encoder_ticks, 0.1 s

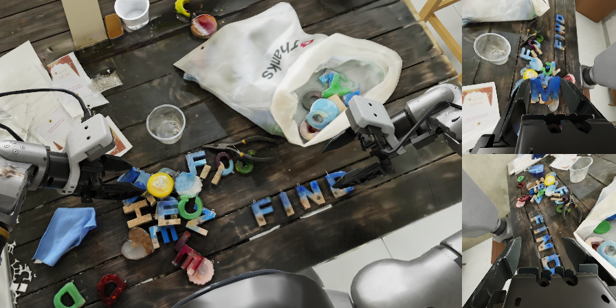R joints -48 -93 82 10 72 -14 77, 196 -209 105, -3 80 -60, 91 -23 -35, 66. L joints -84 65 -84 15 -61 27 -71, 282 94 115, -17 -70 -70, -93 -11 34, 46. Camera 84 4 701, 30 -11 -95, -34 -94 0
1504,987,2977,2163,2868,1885,2919,66,1097,2792,1094,2215,1353,2357,1236,46

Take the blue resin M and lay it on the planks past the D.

1541,995,2984,2148,2989,1894,2935,66,1132,2802,1128,2176,1236,2398,1288,1
